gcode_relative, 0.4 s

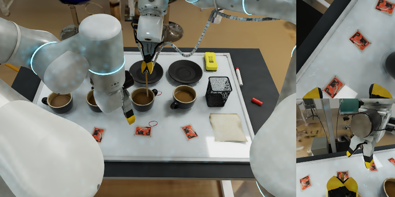R 685 22 219, -75 13 -65, 20 98 -3, 4. L 588 105 110, 0 0 -100, 86 51 0, 67. Camera 68 42 831, 64 -3 -77, -3 -100 1

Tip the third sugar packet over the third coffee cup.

T1 G91 G1 X29.4 Y-182.9 Z40.4 A-0.5 B-0.5 C-15.3 S0.0
T2 G91 G1 X0.0 Y0.0 Z0.0 A0.0 B0.0 C0.0 S67.6
